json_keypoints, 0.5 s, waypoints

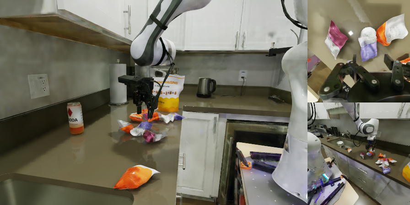R 539 -131 86, 2 0 -100, 90 -43 2, 71. Camera 237 527 307, 36 -91 -22, -93 -37 2
{"arm": {"points": [537.1, -131.2, 205.5, 498.2, -111.7, 84.7, 580.8, -150.8, 86.4]}}

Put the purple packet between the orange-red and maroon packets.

{"arm": {"points": [543.7, -130.2, 136.9, 502.1, -110.2, 17.0, 584.7, -150.0, 16.7]}}
